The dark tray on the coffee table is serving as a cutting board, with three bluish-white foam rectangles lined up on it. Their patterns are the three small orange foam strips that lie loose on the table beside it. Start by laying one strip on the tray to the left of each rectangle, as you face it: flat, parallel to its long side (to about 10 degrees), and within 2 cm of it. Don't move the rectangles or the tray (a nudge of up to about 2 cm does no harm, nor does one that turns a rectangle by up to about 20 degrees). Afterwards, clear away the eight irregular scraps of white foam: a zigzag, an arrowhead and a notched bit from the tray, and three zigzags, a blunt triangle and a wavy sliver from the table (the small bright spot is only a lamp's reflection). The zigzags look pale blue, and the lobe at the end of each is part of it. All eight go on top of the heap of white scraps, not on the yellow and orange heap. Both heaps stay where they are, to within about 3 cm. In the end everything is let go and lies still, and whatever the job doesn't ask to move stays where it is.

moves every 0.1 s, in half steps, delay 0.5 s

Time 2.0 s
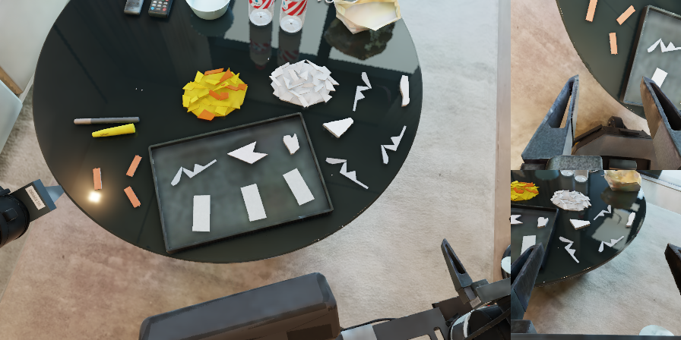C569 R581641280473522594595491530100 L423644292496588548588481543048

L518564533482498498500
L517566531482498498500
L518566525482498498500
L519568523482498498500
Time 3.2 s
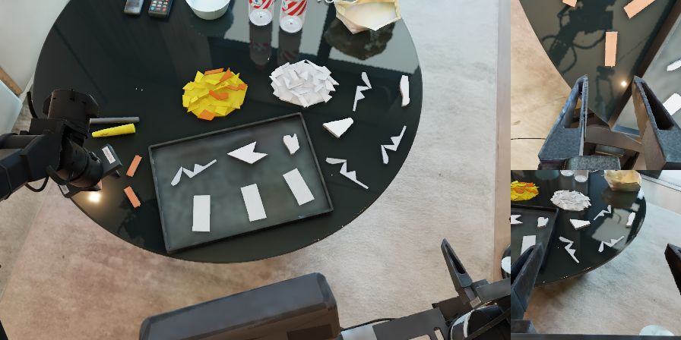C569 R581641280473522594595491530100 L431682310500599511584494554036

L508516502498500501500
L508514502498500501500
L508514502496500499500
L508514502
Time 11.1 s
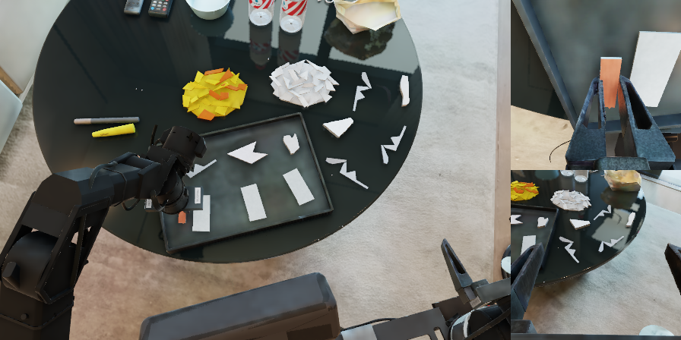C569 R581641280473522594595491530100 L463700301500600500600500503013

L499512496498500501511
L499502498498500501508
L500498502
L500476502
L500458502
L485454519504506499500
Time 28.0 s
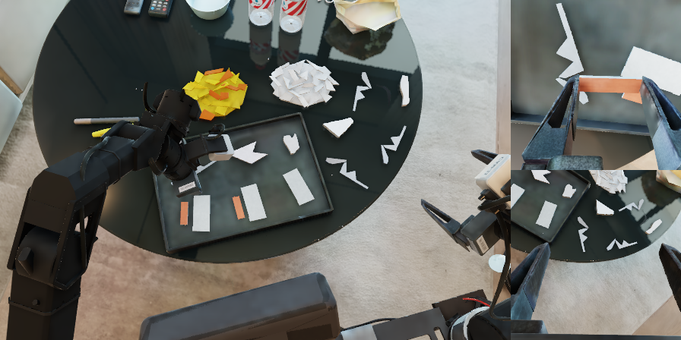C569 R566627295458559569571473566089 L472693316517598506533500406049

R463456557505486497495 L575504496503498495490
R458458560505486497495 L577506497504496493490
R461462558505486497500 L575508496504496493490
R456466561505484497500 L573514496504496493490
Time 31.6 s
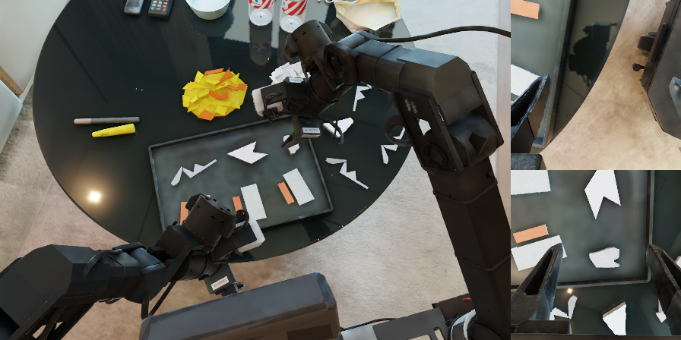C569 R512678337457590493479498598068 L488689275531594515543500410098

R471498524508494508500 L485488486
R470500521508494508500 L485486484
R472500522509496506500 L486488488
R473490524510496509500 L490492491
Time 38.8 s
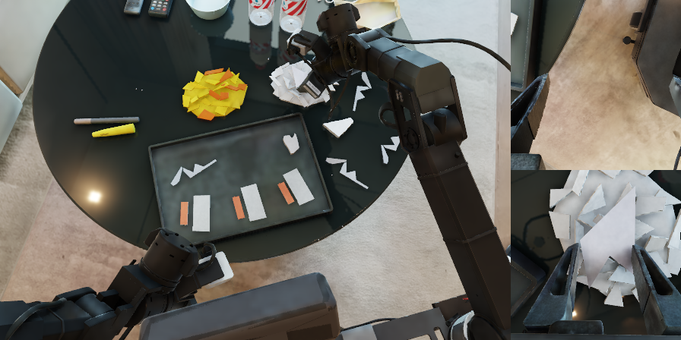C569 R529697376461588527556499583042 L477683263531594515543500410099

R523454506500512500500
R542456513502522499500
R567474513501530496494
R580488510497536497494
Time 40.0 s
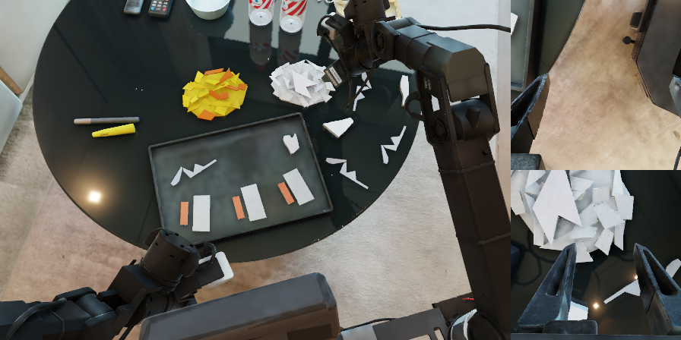C569 R545690378473590533578500563045 L477683263531594515543500410099

R538506503499520498500
R532508502498518500500
R529508501496514499500
R524506502498510500500
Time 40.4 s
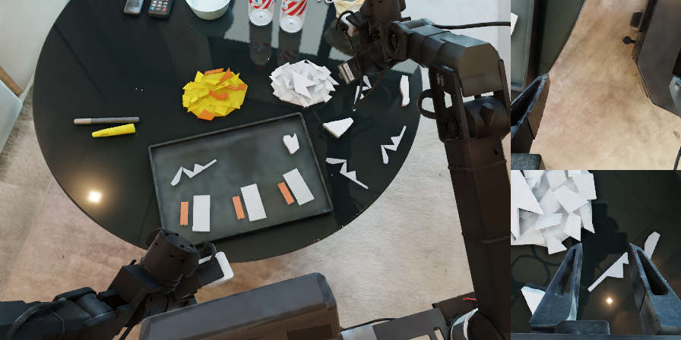C569 R555691380480591536587500549037 L477683263531594515543500410099

R518506502500510500500
R518508502498512500500
R518510501496512499500
R520512501498512500500
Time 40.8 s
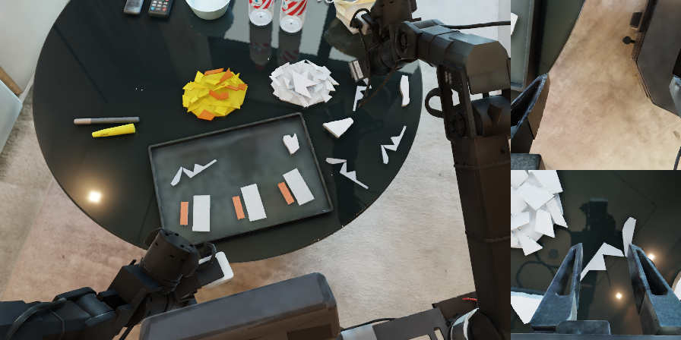C569 R562692380486592537593500536037 L477683263531594515543500410099

R518508502500510500500
R512504501
R507504498
R505504497
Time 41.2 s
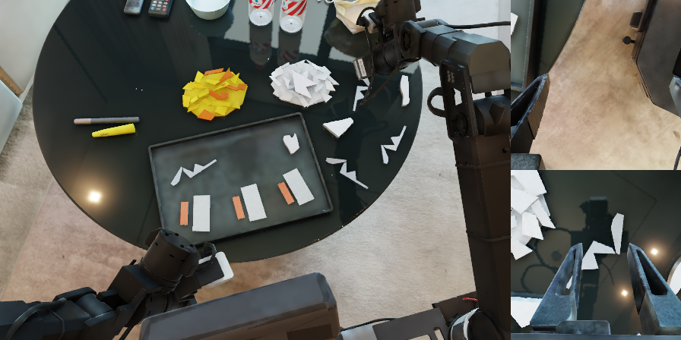C569 R564692381488592537595500530037 L477683263531594515543500410099

R504504499
R504500501
hold
hold
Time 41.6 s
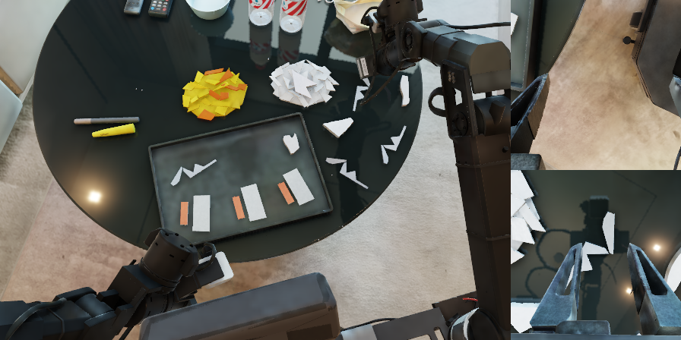C569 R566693381490592538597500525037 L477683263531594515543500410099

hold
hold
R501524513
R502546523499502498500
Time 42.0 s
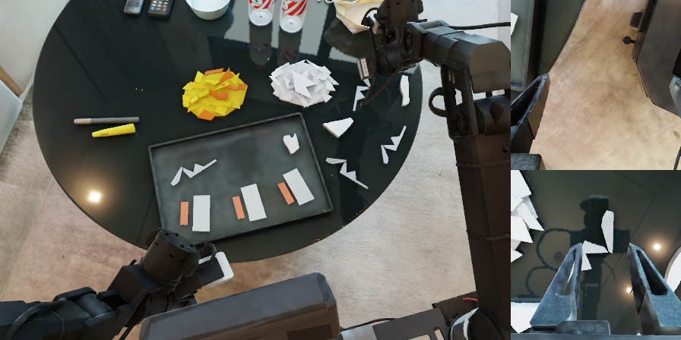C569 R566693381490592538597500525037 L477683263531594515543500410099

R501552521
R498544516
R497530514
R495522511
R496514507502500500464
R498510501502500500464
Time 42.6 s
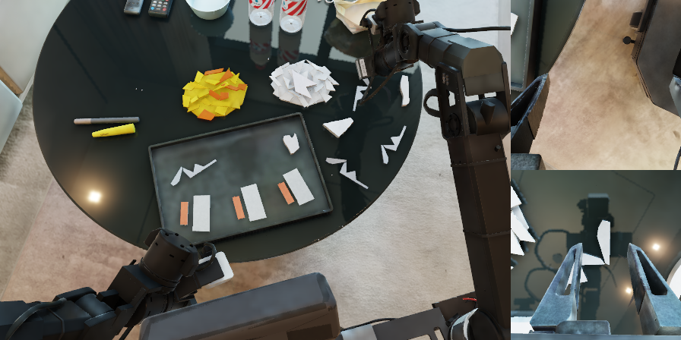C569 R567699384491592537597500524037 L477683263531594515543500410099

R498508500500500500478
R499508496498500501490
R499508496498500501490
R499510496498500500490
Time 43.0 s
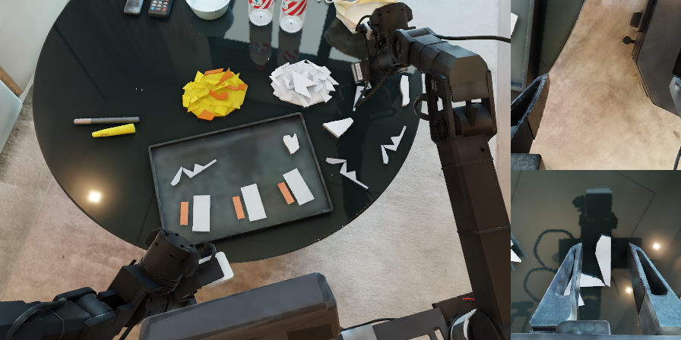C569 R566705386491592537597500524022 L477683263531594515543500410099

R499482498
R499456498
R498440500
R496430507
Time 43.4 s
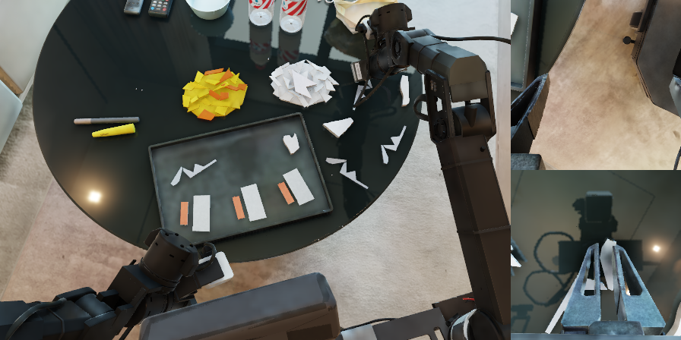C569 R566705387491592538597499524011 L477683263531594515543500410099

R496450509
R499476506
R499492504
R500496502
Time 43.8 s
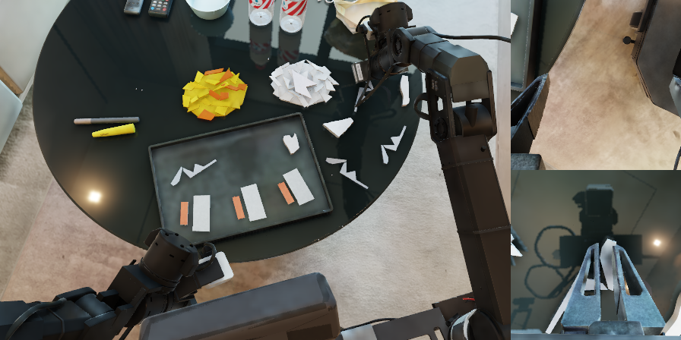C569 R567703385492593535597500524011 L477683263531594515543500410099

hold
R500496502
R500496502
R500496502
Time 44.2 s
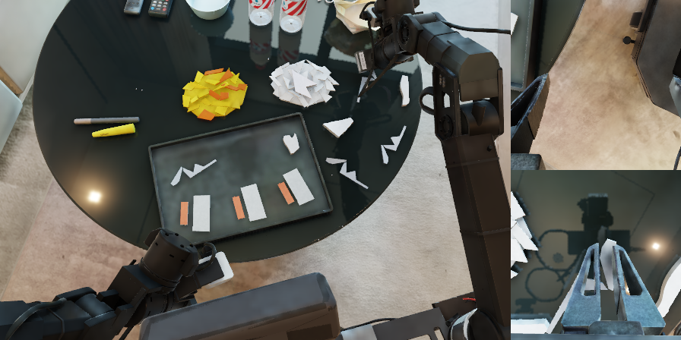C569 R566695386491592537597500524010 L477683263531594515543500410099

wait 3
R483488502506506501490
R467478502510512502490
R444470500512514503490
R424470499514512503490
R438480499512508501490
R438490499510508500490
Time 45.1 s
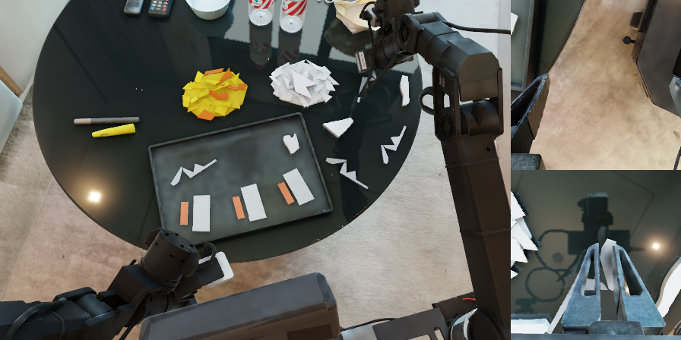C569 R566695386492592538597500522010 L477683263531594515543500410099

R432492499510512500490
R434492502510510500490
R423502501512510501490
R423512501515514500490
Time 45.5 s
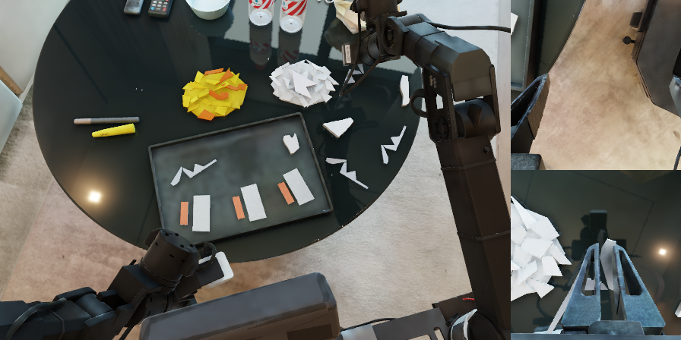C569 R557689387494588547599500512010 L477683263531594515543500410099

R441514498510508500490
R453524498508506500490
R467528502511512499490
R477530500506508500490
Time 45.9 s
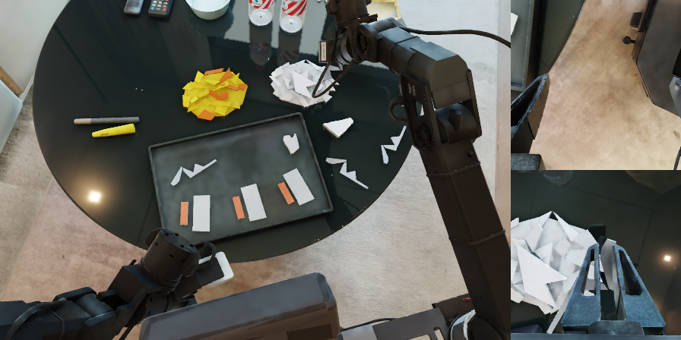C569 R546687388499584554600500503010 L477683263531594515543500410099

R483530494
R494516499500500500514
R496506499502500500514
R496500499502500500511
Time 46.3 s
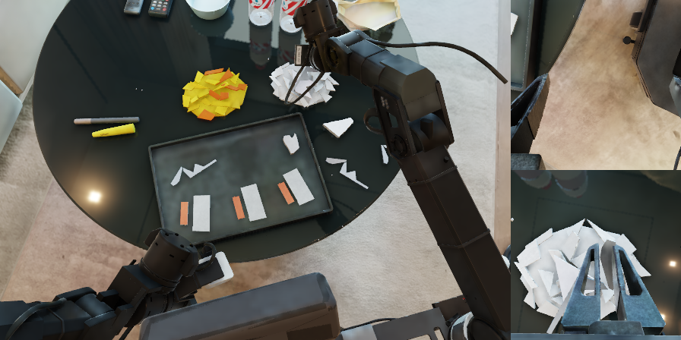C569 R536689389504579561600500494010 L477683263531594515543500410099

R499500496
R499478498
R499456498
R514450479498500501500
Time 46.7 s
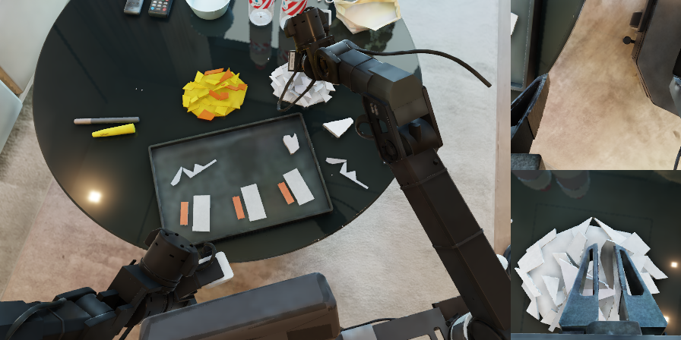C569 R534693389505578562600500492017 L477683263531594515543500410099

R527456459493498502500
R540478438485496500500
R548492434485498500500
R542498438488498499500
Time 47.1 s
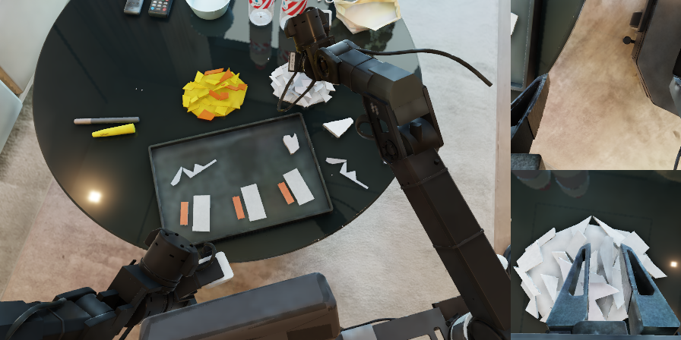C569 R534691388505579561600499492023 L477683263531594515543500410099

R541502436486498499505
R541502436485498500505
R539502442487498501500
R540504440488498499500
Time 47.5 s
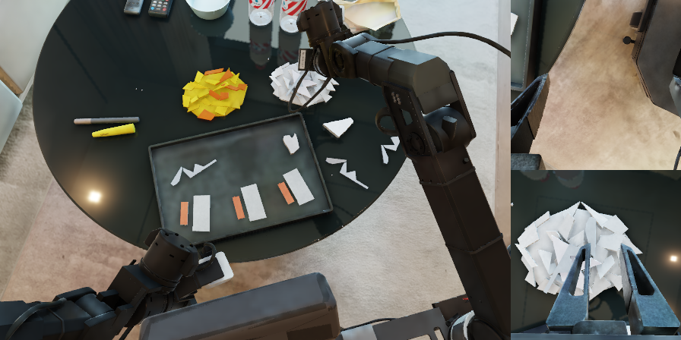C569 R539685381503582558600501493023 L477683263531594515543500410099

R541506436487496501500
R538506439487496501500
R542506440488498499500
R540508438487498501500
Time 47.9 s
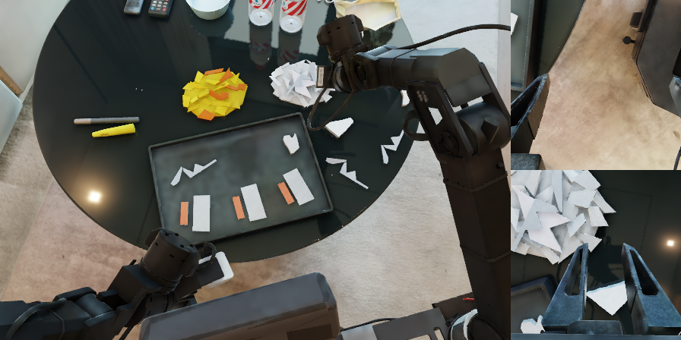C569 R547685369503586550600500494027 L477683263531594515543500410099

R540510440487498501500
R540512440488498499505
R540514438488498499505
R537514441487498501500
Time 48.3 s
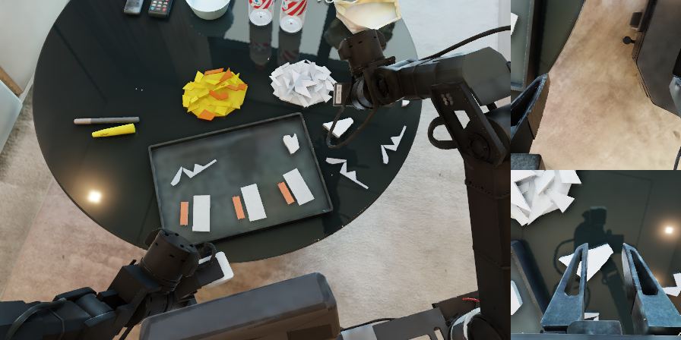C569 R554686358501590543600500496027 L477683263531594515543500410099

R534512449487498501500
R527512457490498500500
R521510464492498500500
R518510469492498500500
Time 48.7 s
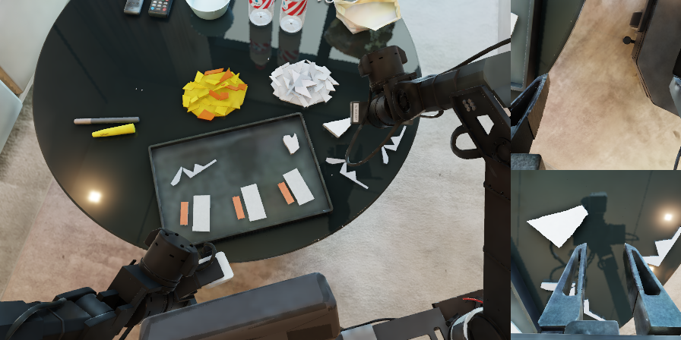C569 R563689346501594535600500498032 L477683263531594515543500410099

R514506477
R511506482496500501500
R508506484496500501500
R508508484496498501500
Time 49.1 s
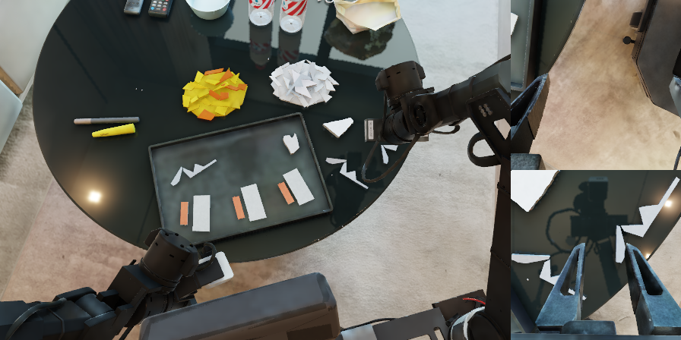C569 R568691338500596529600500499032 L477683263531594515543500410099

R508508484494498500500
R508506484
R508506485496500501500
R503506488
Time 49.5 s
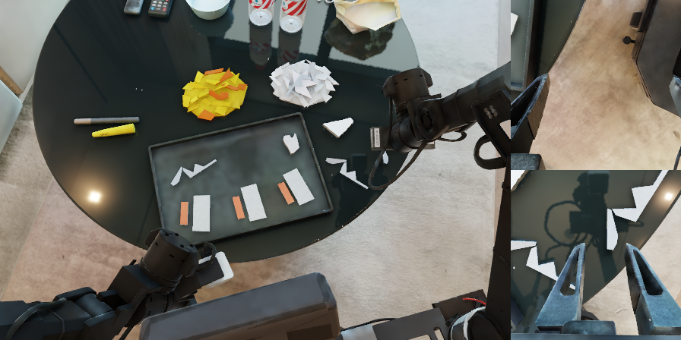C569 R571693334500597525600500499032 L477683263531594515543500410099

R501502494
R499502496
R499502496
R499502496
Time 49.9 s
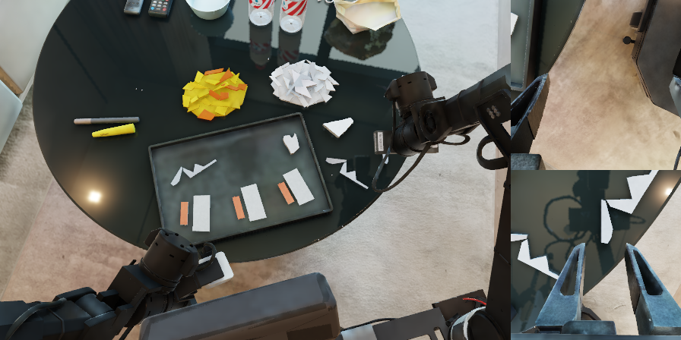C569 R572693333500597523600500500032 L477683263531594515543500410099

R499502496
hold
hold
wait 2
R503524505500498500500
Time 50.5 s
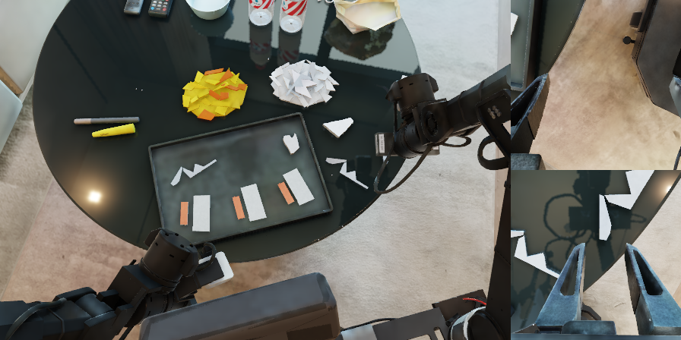C569 R573694332499597522600501500032 L477683263531594515543500410099

R506548510
R507554506
R506546501
R501534504
R501528504
R501520502498500500468
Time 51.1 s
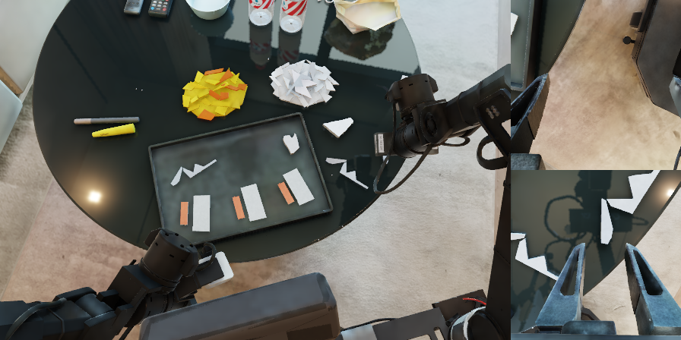C569 R572696333499597524600501501032 L477683263531594515543500410099

R502512500498500500468
R502510500498500500482
R502510500498500500490
R502510499498500500490
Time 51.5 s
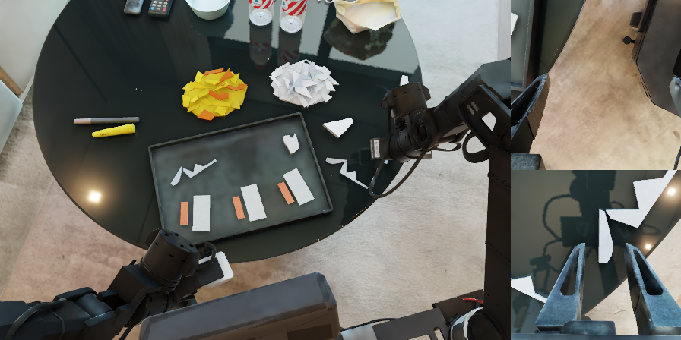C569 R573704334499597522600501501032 L477683263531594515543500410099

R502512499498500500490
R502486499
R502460499
R502444500
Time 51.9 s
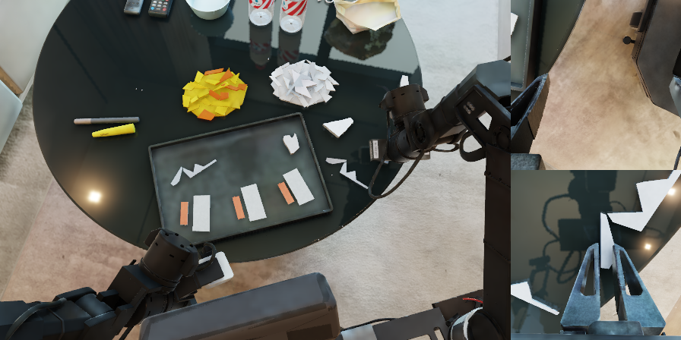C569 R573705334499598522600501502011 L477683263531594515543500410099

R499436512
R500462510
R500484508
R501496504
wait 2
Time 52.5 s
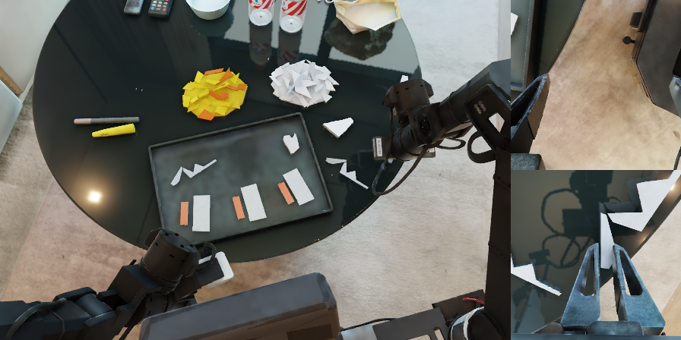C569 R573699333499598520600500502011 L477683263531594515543500410099

hold
hold
hold
hold
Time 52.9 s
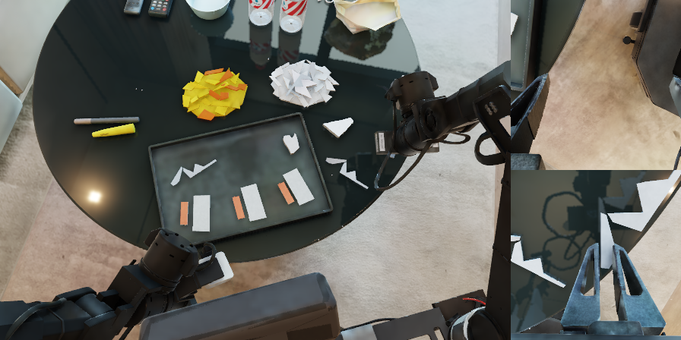C569 R573695333499598521600500502011 L477683263531594515543500410099

hold
R484496513502490499490
R471490526504480499490
R452486542506474501490
R445486548506472501490
R451490539504478501490
R451494537504480501490
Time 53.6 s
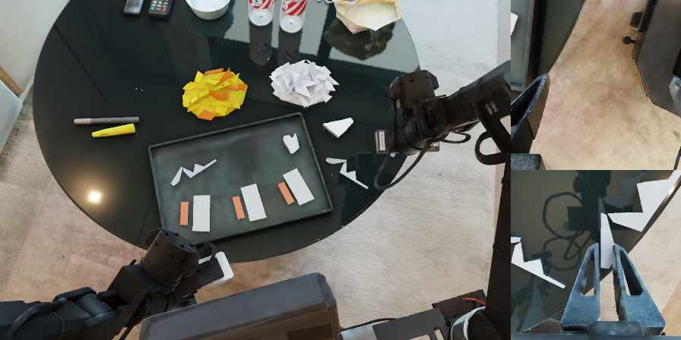C569 R573695334499598521600500503011 L477683263531594515543500410099

R446496542504476501490
R446496544503478503490
R443498546503478503490
R443500547503476503490
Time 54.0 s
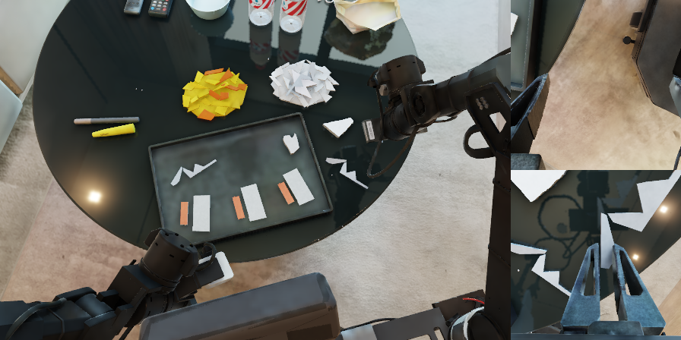C569 R565692342495597525598500519011 L477683263531594515543500410099

R444500544503478503490
R446502544506478501490
R441504547505476503490
R442508541503478503490
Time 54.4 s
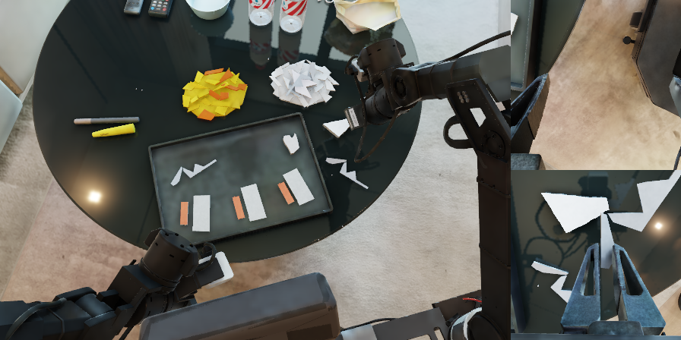C569 R556690350491596526594500534011 L477683263531594515543500410099

R444512544503476503490
R441516545503472503490
R456516536503480503490
R465524524503482503490
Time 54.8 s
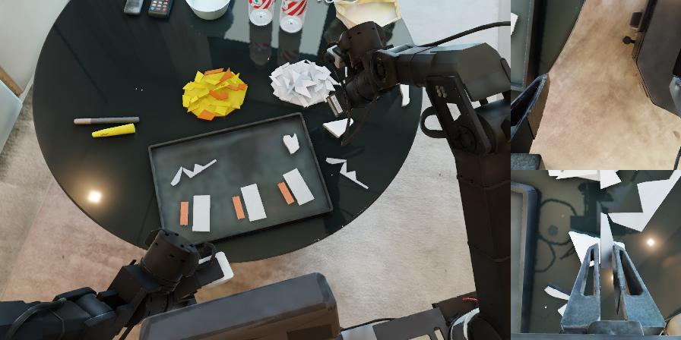C569 R546690359486595527587500548011 L477683263531594515543500410099

R468530521501478502490
R478530513501486502490
R489528503
R495516495498498500514
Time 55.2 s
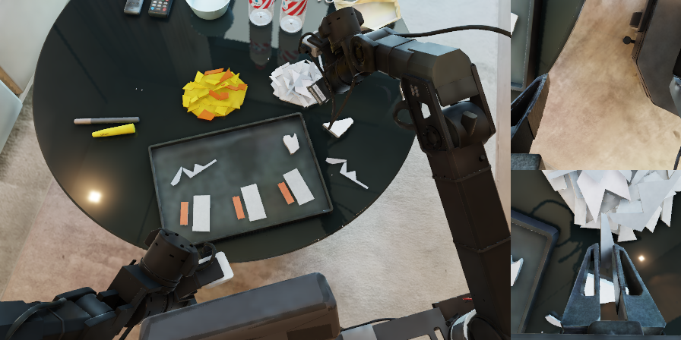C569 R535692368479594526577500564011 L477683263531594515543500410099

R495508495498498500514
R495504497500500500511
R495500497
R495480495
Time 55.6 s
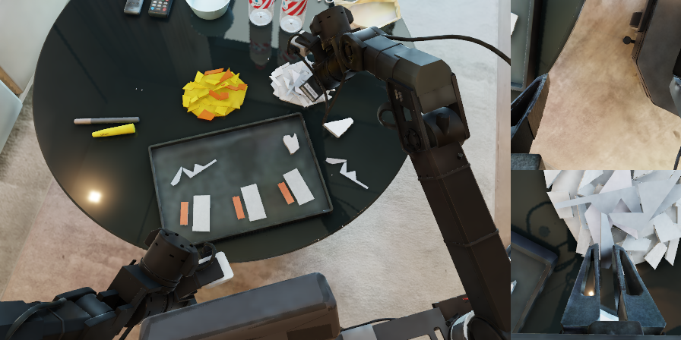C569 R532696372475593526571499570011 L477683263531594515543500410099

R497460495
R503452478501488502500
R512456460505478503500
R525474434501474502500
